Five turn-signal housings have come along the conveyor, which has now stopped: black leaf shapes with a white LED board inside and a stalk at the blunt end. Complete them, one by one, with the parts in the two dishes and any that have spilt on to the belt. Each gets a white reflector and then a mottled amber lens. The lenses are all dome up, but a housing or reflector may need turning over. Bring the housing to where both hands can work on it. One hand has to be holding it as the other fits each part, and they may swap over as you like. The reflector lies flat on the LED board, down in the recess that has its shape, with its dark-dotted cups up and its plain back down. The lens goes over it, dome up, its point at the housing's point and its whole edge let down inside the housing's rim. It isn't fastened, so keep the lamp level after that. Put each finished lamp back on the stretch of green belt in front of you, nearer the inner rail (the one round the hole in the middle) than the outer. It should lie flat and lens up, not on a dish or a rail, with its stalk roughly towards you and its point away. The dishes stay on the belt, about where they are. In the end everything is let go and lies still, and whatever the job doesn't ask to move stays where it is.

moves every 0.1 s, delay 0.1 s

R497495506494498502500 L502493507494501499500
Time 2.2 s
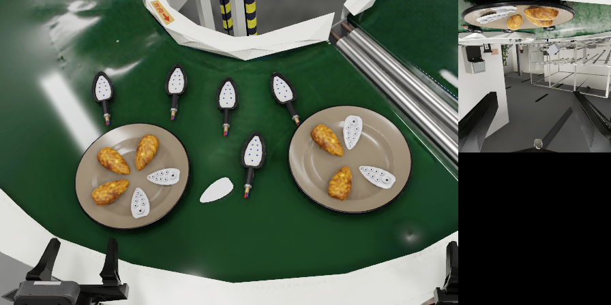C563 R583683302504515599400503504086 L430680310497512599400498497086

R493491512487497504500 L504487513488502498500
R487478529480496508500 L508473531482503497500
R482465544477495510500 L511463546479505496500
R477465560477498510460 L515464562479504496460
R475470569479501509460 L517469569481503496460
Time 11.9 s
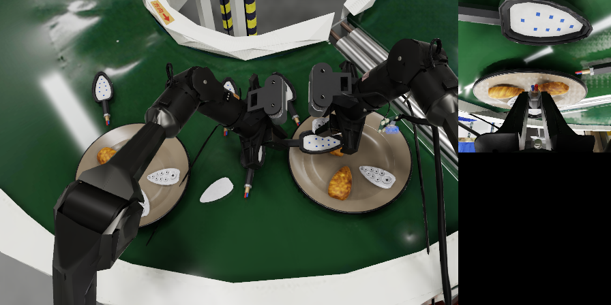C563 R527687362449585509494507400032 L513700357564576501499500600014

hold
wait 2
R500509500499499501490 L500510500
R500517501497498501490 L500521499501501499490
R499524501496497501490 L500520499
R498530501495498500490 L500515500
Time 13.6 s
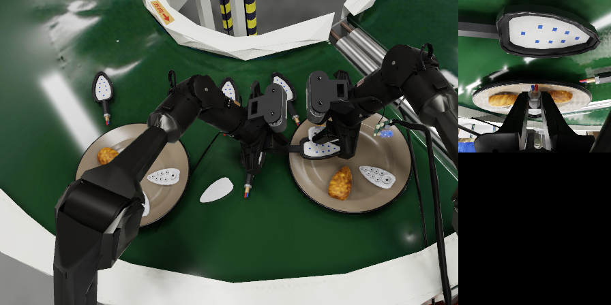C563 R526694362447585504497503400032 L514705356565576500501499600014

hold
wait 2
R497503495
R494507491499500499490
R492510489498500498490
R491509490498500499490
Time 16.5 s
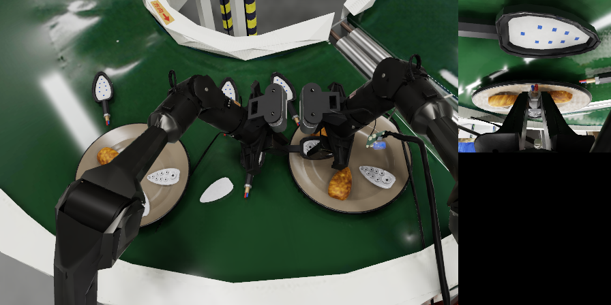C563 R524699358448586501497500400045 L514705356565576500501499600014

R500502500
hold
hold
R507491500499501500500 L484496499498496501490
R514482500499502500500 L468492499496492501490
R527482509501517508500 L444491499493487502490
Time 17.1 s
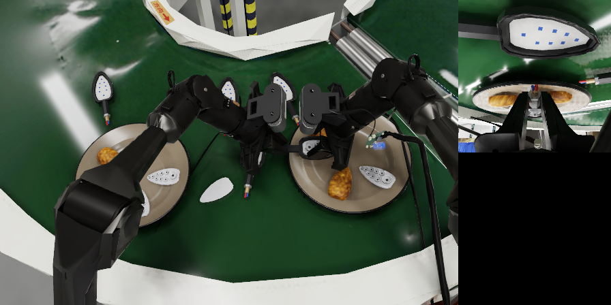C563 R524699358449586501496499400045 L511704356565576501498500600014

R541484518504532515500 L428491499490483502490
R532494531508547520509 L437506497490486503490
R515501542512554523509 L452520493490490503490
R499507540511548518505 L476521490492496502490
R494509535509539512500 L491515489495500502490
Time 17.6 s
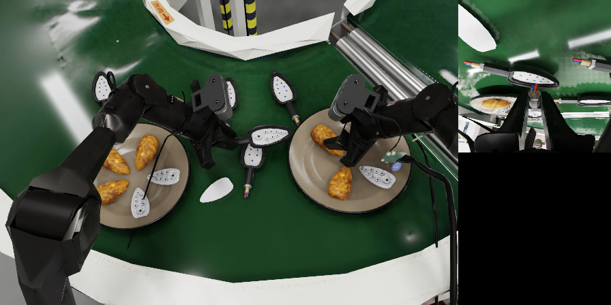C563 R534700367443572540443500418053 L488704359562578507478508597014

R495503522506523506500 L498508492497501501490
R499499513504511502500 L500506493
R502499506502504500500 L500506493
R503500503 L500506493
R502500502 L500505494
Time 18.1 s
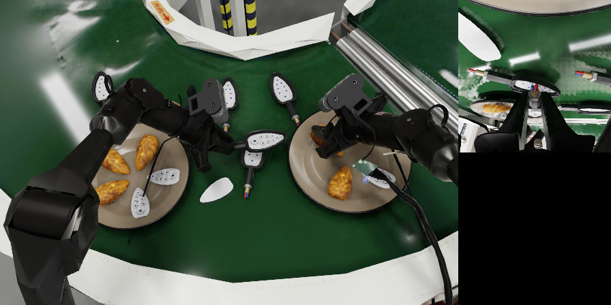C563 R532700371449567554428501431053 L488705359562578506478510597014

R502500502 L500504495
L500502497
L500501497
L500501498
hold
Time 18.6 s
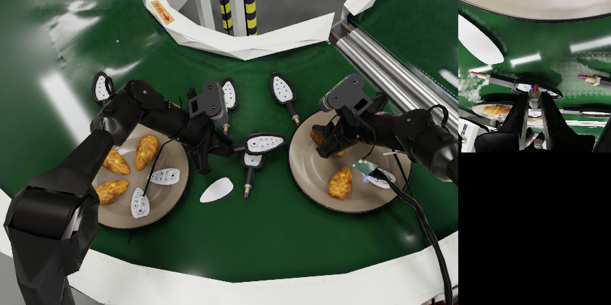C563 R532701372450567554428502431053 L487706358562578506478510597014

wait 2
R500507494499500499500
R500516488497499499500
R500524487495500499500
R499528490494500499500
R499520495496500499500
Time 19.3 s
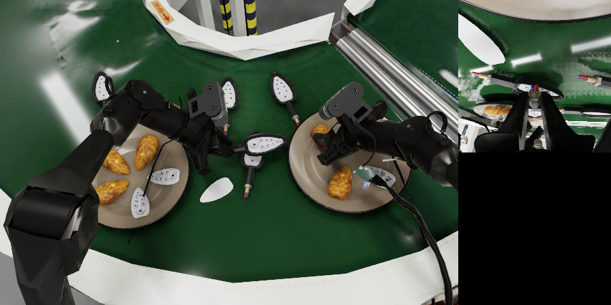C563 R533706369451569552428501431053 L487706358562579505479510597014

R499511497
R498503498
R498500498
R498500498
R499500498
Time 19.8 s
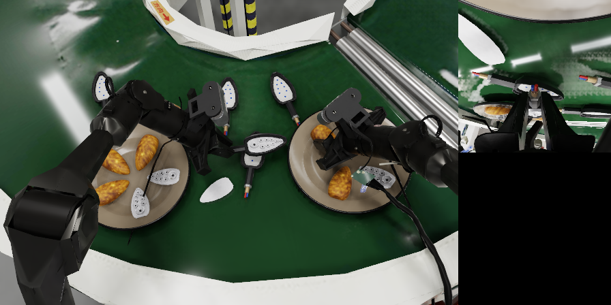C563 R533709368452571551427500432053 L487706358562579505479510597014

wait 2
R499500499500499500473
R499500499500499500473
R499500499500500500485
R499500499500500500487
R499500499500500500487
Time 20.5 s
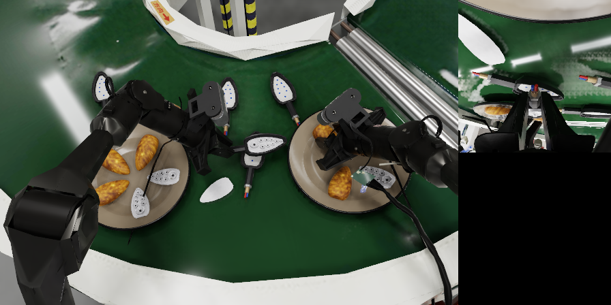C563 R533709368452571551427500431041 L487706358562579505479510597014

R499500499500500500487
R505493499500501500490 L508491500501501499490
R512485499500502500490 L515481500503502499490
R534480498500505500490 L535476501506506498490
R555478498500508500490 L550472503509509497490
R570477497499504499490 L560482504510511496490
R574475495499498498490 L562496504509512497490
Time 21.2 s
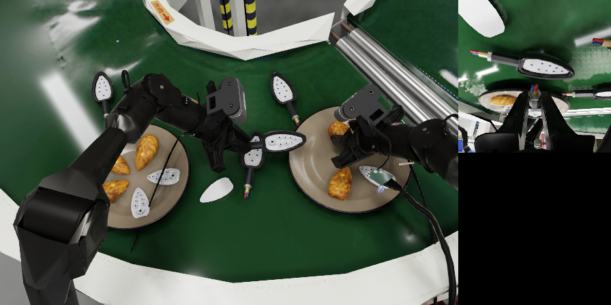C563 R546703366454571553424499435041 L501699356564577504490503599014

R547474490497479495490 L546513504506509498490
R520474488496463492490 L530520507504506499490
R480478487497453489490 L514512510504502499490
R453489485496450488490 L507501512504499498490
R436498487498457490490 L504493512505498497490
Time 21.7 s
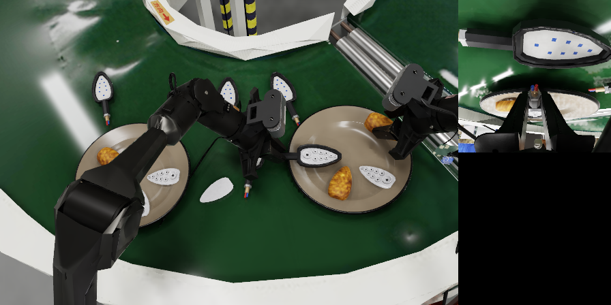C563 R552692364443578526460502408041 L512708354563577497502503600014

R429501489499463493490 L504490511505497497490
R439502493501475497490 L504490511504497497490
R450501496502483499490 L503491510503497498490
R471500499501491501490 L503491508503498498490
R488498501501497501490 L502494506502498499490
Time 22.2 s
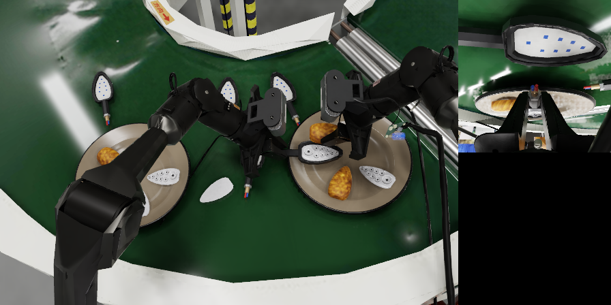C563 R528694361443582505497503400041 L513707355565576499501500600014

R497497502 L501496504
R499496502 L500497502
R499496502 L500498501
R499496503
R499496502
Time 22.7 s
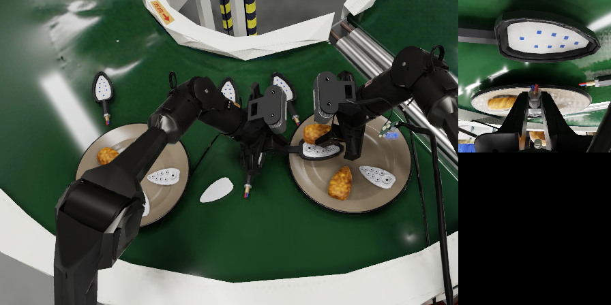C563 R527694361443582504499504400041 L513706357565576501500499600014

R499496502
R499498501
R499498501
R500498501
hold
hold
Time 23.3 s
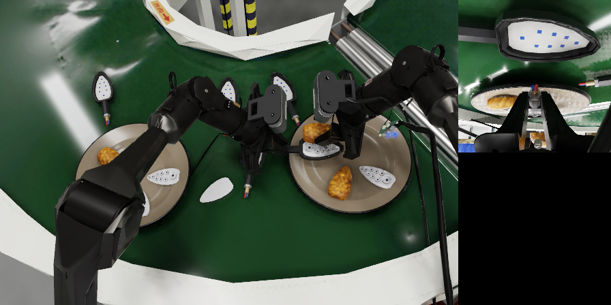C563 R526693362442582504498504400041 L513706357565576501500499600014

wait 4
R498506495498499500490
R497513490497498499490
R496519488495498499490
R496525487494498498490
R496519491495498498490
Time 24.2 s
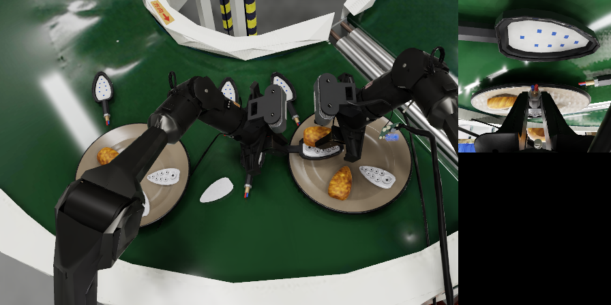C563 R527696360442582501499501400041 L513706357565576501500499600014

R497514494497499499490
R497509495
R498507496
R497506496
R497506495
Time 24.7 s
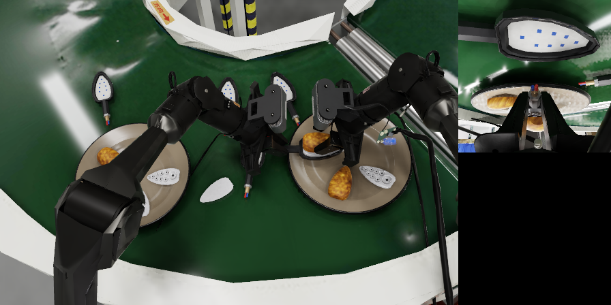C563 R526698359443582500499499400041 L513706357565576501500499600014

R498505496
R499503497
hold
hold
hold
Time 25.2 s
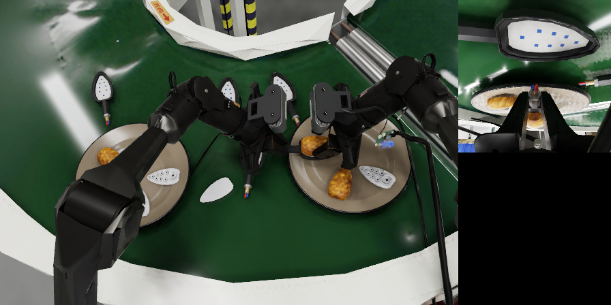C563 R526700358443582499500498400041 L513706357565576501500499600014

hold
R500501500
R500502500
R500503500
R500503500499500500490
R500502500
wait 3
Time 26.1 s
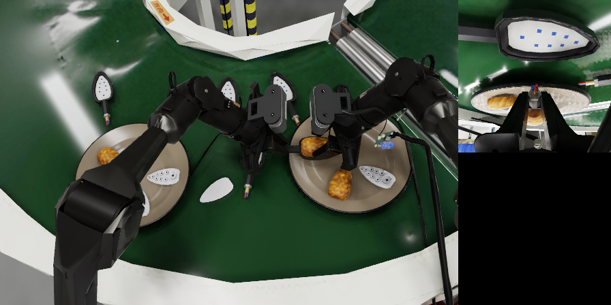C563 R526700358443582498500498400041 L513706357565576501500499600014

hold
R500500500500500500514
R500500500500499500514
R500500500500499500510
hold
hold
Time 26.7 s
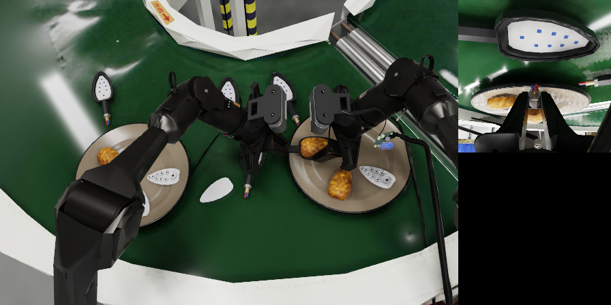C563 R526701358443582498500497400053 L513706357565576501500499600014

R500498500
hold
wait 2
R506490500501502499500
R513480500501504499500
R533476499498515496500 L486490503500495500490
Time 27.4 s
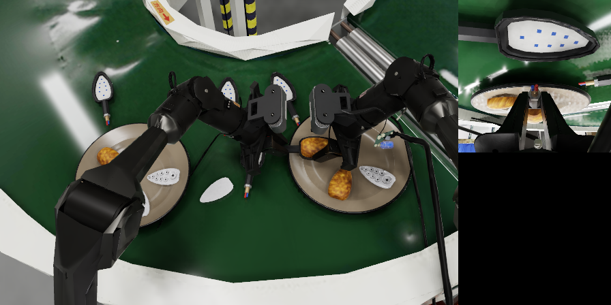C563 R526699358443582498500498400053 L513706357565576501500499600014

R553476498494525493500 L472480506500489500490
R537487493488533488500 L450476519499474501490
R512498488483537484500 L432478532498460502490
R478509485484536482527 L422486543497448502490
R457513484487534482527 L420493548497442501490
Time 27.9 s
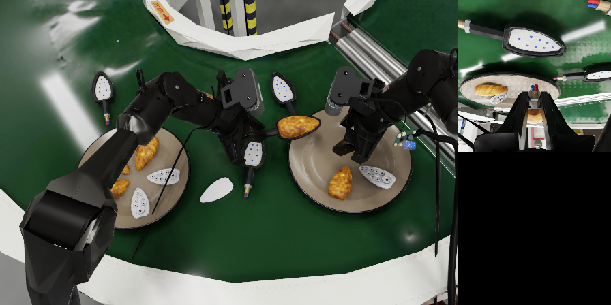C563 R533692354457590505461486409064 L497695365560577524465499594014

R444515487493533483515 L421500553498440500490
R438519490497534484500 L421505555500441500490
R435523493503534486500 L422509558502445500490
R433524496508534489500 L420510560504449500490
R447522501510528492500 L426515561506454500490
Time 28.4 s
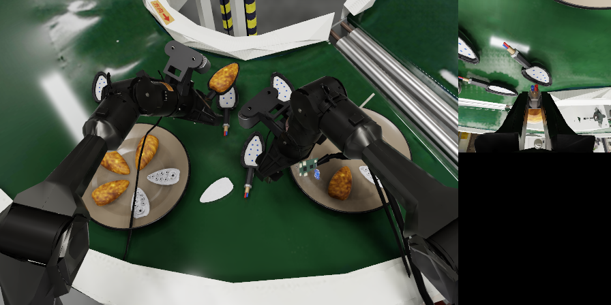C563 R507699346479597507427489432079 L474695383530579553412502547014

R459519506511522494500 L429520562508457501490
R481509513510513496500 L454523546508471502490
R497500517509508497500 L478523530508483503490
R506494517508503498500 L493512519508495504490
R508492517508502498500 L499501515508500504490
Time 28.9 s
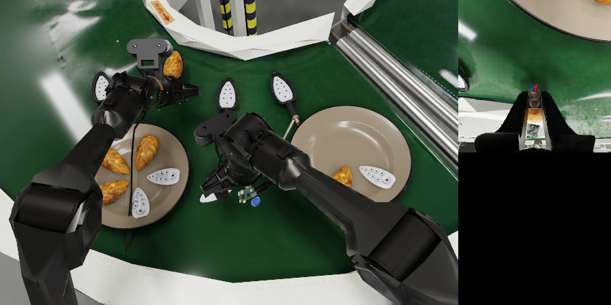C563 R491707342487598514413496450079 L455706399501580560400503499014

R508492516508501498500 L498496512508503505490
R508492516508501498500 L497496511507504505490
R506492514507500498500 L497496511507504506490
R504493511506500499500 L497495511507504506490
R502495508504500500500 L497496510506504505490
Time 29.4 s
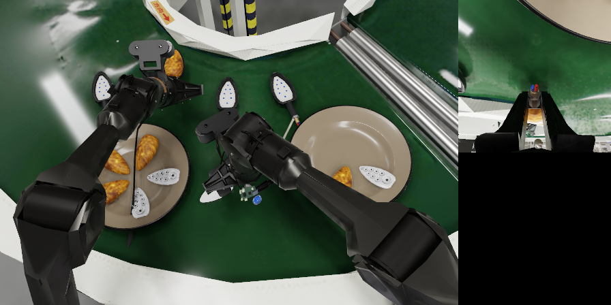C563 R493706345490598519413501451079 L455706401500577564400501498014

R500497506 L498498506504503503490
R500499503 L499500503502502502490
L499501502
hold
hold
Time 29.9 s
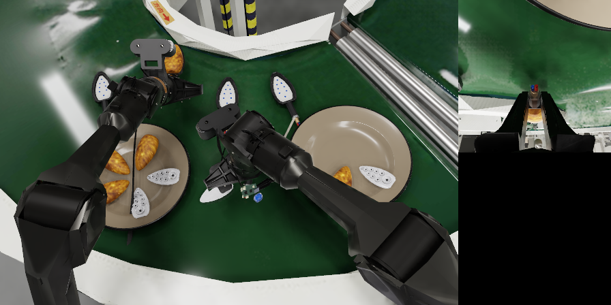C563 R493705346490597521413502451079 L455706402500575566400499500014

L499498501
L499498501
L499498500
hold
hold
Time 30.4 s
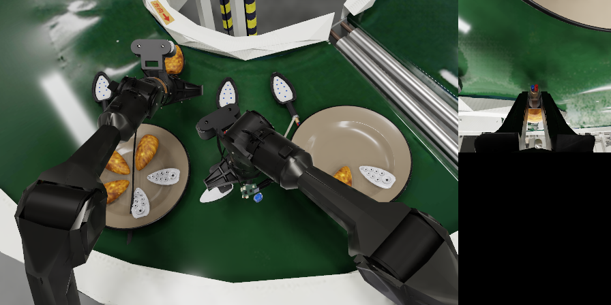C563 R493705346490597521413502451079 L455706402500575566400499501014

hold
L499506500
L500513501500499499490
L500519501
L499525500
L499520499
L499512499
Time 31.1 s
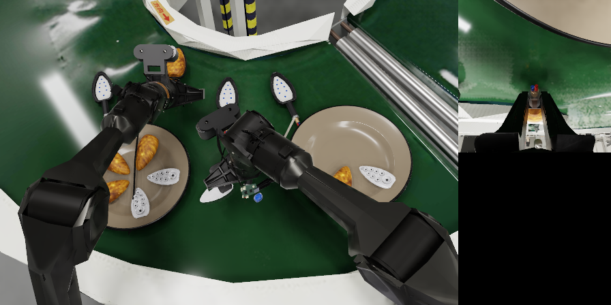C563 R493705346490597521413502451079 L455712402500575567400499501014

L499505499500499499517
L499502499500499499517
L499502499500499499513
L499503497
L499503497
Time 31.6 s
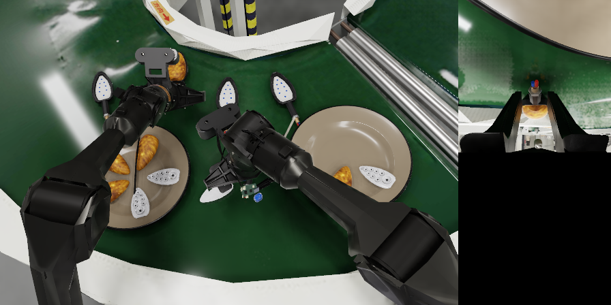C563 R493705346490597521413501451079 L455712403501574567400500501029

L499502498
hold
R482497502503498503500 L499490500
R464494503505496506500 L500481499
R453496503506494508500 L491479498500498500517
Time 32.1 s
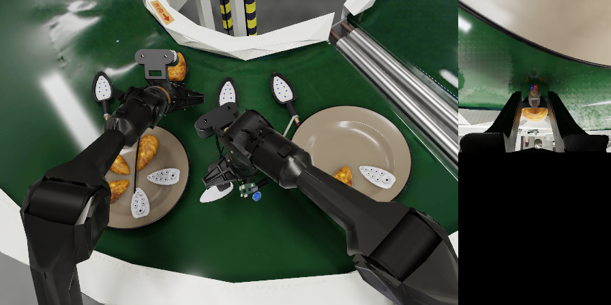C563 R490705348487596523413501450079 L455712402500575567400500500029

R449500500507493508500 L482478497501496500517
R465501498504495506500 L475487496500495500508
R480500498502497503500 L472498495499495500500
R491496498 L481505495498496500500
R495494499 L491506496
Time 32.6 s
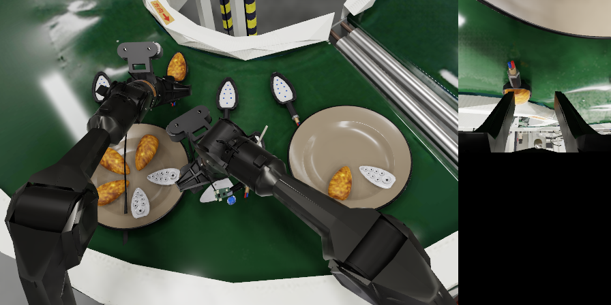C563 R477706349480594527416499445079 L446707402496574567400500495046

R497495497 L497502498
R498496497
R498497497
R498497497
R498497498
R499497499
R499497499
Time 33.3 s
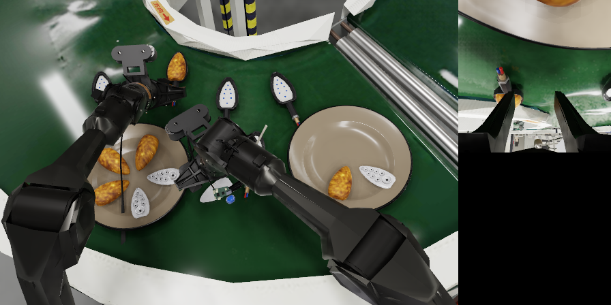C563 R477706349480594527416499445079 L445708401496574567400500494046

R499498499
hold
hold
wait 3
R500503493501500501500
R499506486
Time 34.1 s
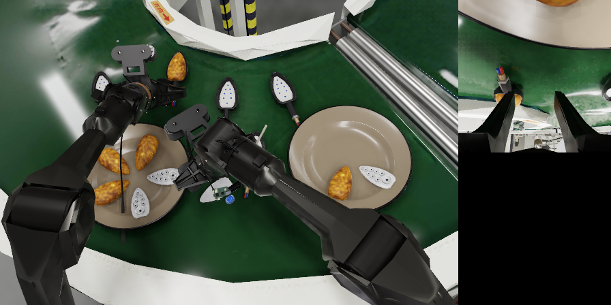C563 R477705349480594528417498445079 L445708401496574567400500494046

R497512483501501502500
R496517483
R498522489
R499525494500500499500
R501518499
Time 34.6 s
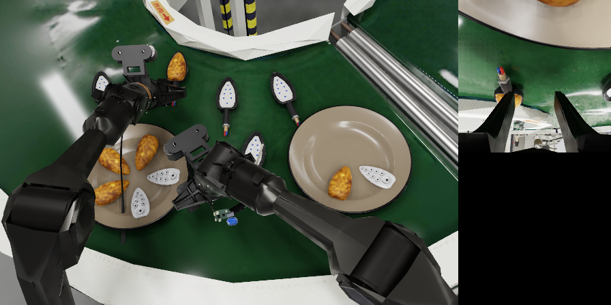C563 R476711341478594527417497445079 L445708401496574567400500494046

R501511502
R502509502
R502508502
R502508502
R502508502
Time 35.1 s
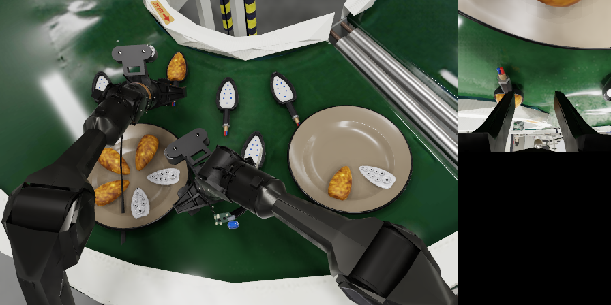C563 R476711340478594527417497444079 L445708401496574567400500494046

R501507502
R501506502
R501504501
hold
hold
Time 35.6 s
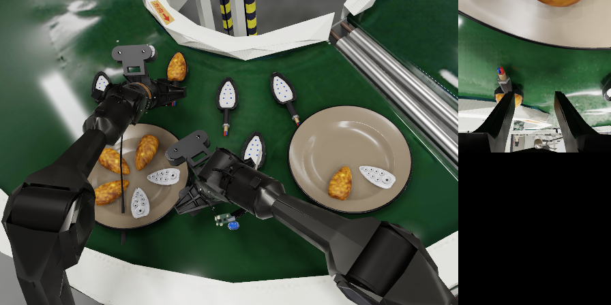C563 R476713341479594528417498445079 L445708401496574567400500494046

hold
R501501500500500500492
R501503500500500500492
R501502500500500500495
R501502500
R501501499
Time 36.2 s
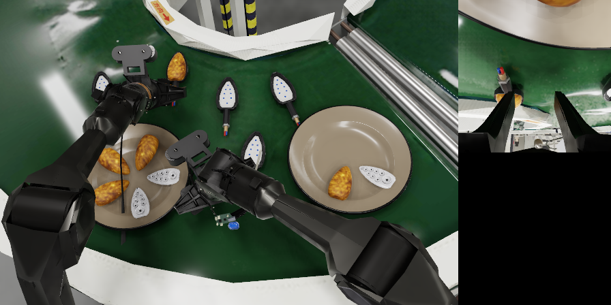C563 R476713341479594528417498444072 L445708401496574567400500494046

hold
R501501499499500499486
R501501499499500499486
R501501499499500500492
R501501499499500500493
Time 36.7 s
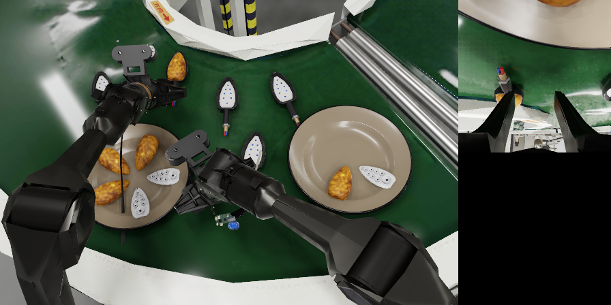C563 R476713341479594528417498444066 L445708401496574567400500494046

R501501499499500499492
R503490500501502502490 L508496491496495491500
R504479501503503504490 L515492481493489482500
R509470506510508514490 L527487467487481468500
R511462512517512524490 L536485457483475459500
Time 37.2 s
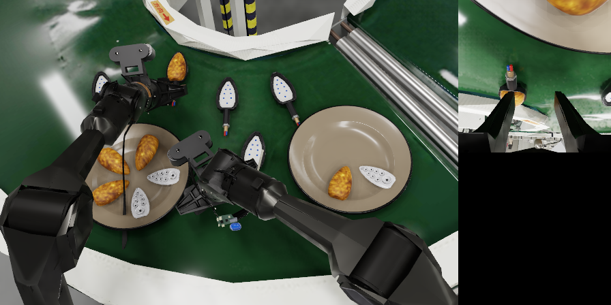C563 R477712340479593529416497446066 L448705398499577563401510487046

R511461517518513535490 L541485452478473453500
R510461520517512541490 L543486450475474450500
R509463520511508546490 L545487450472476449500
R508463518506505549490 L544488450469477449500
R506462516500500551490 L543488451466478449500
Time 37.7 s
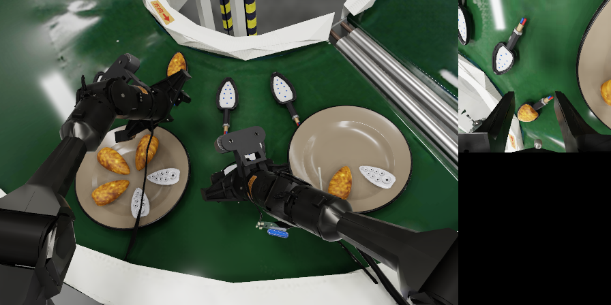C563 R487701346448566554415465461066 L464694378533585542439553442046

R504462512494497554490 L544488451464480448500
R501462508488491554490 L547488452462483449500
R501462507485487554490 L548487453461486449500
R497469505485485546490 L545489460465491455500
R494475503487484538490 L542490467469495461500
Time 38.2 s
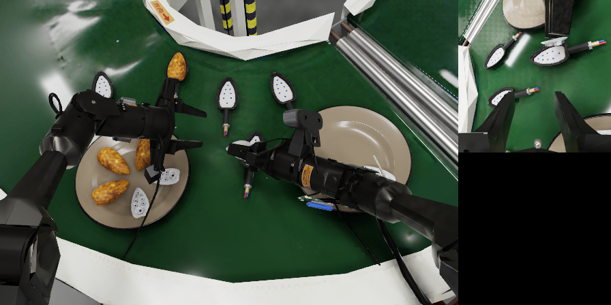C563 R491693353415525546458415469066 L477690362569569522489541409046

R492478501493489525490 L531491478478498473500
R493477500498494517490 L521494485485500481500
R495479500501497511490 L515497488489502486500
R496481501502498509490 L513499489490502488500
R497482502502499509490 L512498489490503488500
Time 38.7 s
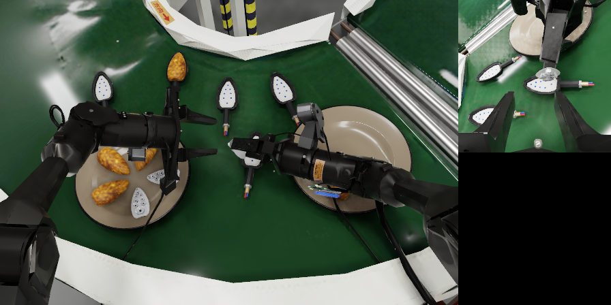C563 R490692353409515538474407473066 L481688360577561519498532405046

R497483502502499509490 L512498490490503488500
R498485502501500507490 L511497490492503489500
R499488503501501505490 L509496492494502492500
R500493502501501503490 L507495493497502494500
R500496501 L504496495498502497500
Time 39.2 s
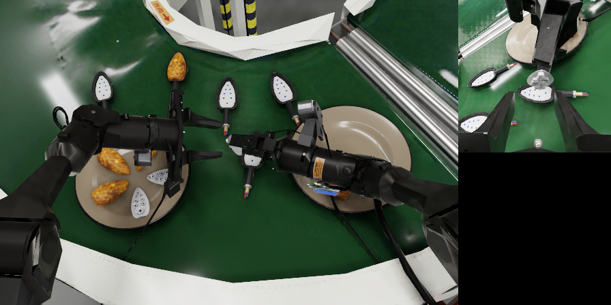C563 R489688354408509537480406471066 L484689358582556514499525403046

L502498497
hold
hold
hold
hold
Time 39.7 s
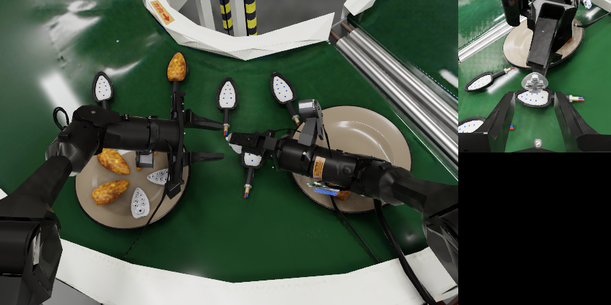C563 R489688354408507537481406471066 L484688356583555512498523403046

L505503501
L510506502501499500500
L513508504501498500500
L516510504501497501500
L512508503
L507506501
L503504501
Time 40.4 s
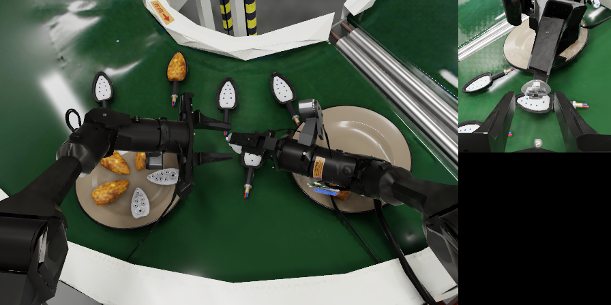C563 R489688354408507537481406471066 L488690357583555513501523403046

L502503500
L502502500
L502502500
L502502500
hold
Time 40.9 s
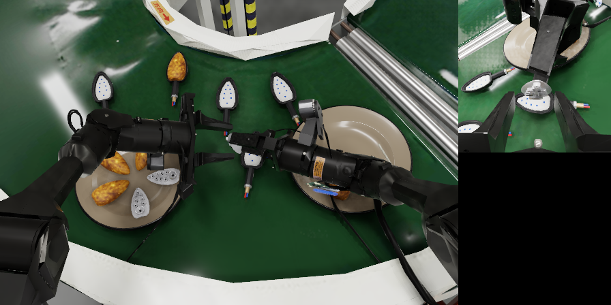C563 R489688354408507537481406471066 L489691358582555514501523403046

hold
hold
hold
L500499500500500500478
L500500500500500500478
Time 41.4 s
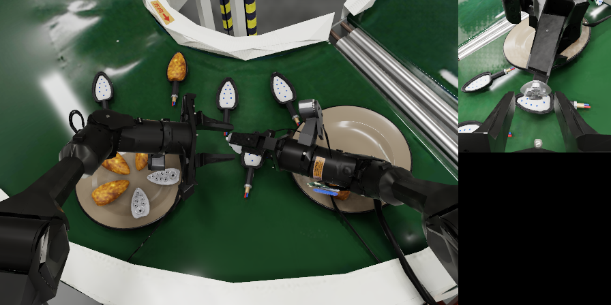C563 R489688354408507537481406471066 L489691358582555514501523403036

L500500500500500500489
L500499500501500500493
L500499500500500500493
L500499500500500500493
L500499500
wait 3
R500500499500500500515
R500500499499500500515
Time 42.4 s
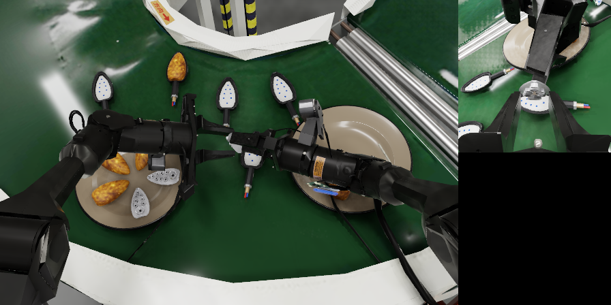C563 R489688354408507538481406471069 L489691357582555514501523403032

R500500500499500500510
hold
hold
hold
R511500496500500499500 L493496500506503502490
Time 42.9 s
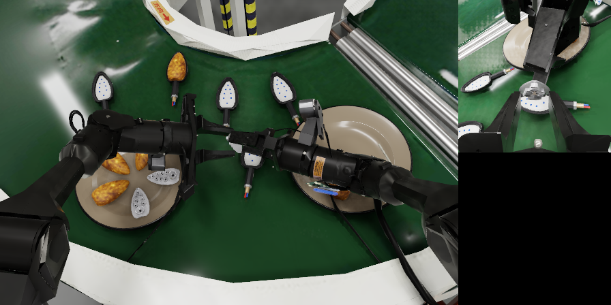C563 R489688354408507538481406471079 L489691357582555514501523403032

R522499493501501498500 L486493499511506504490
R530502502508510487500 L482494501525515508490
R533504513516518476500 L482495502537523512490
R533509526521522463460 L484498504545530515490
R534515535522524455460 L486498505548532516490
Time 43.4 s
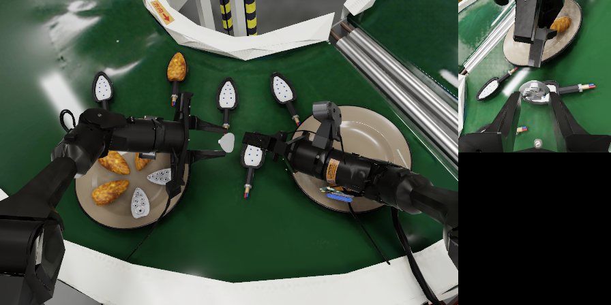C563 R498687355415518549463414466072 L485690358580557516482548414032

R533520539516520449464 L486499506548534517490
R533521541511517446483 L486502506548534517490
R532519542503511447494 L487504506547535517490
R532519541496507449500 L487506507547535517490
R531526538486500455500 L487506507546536517490
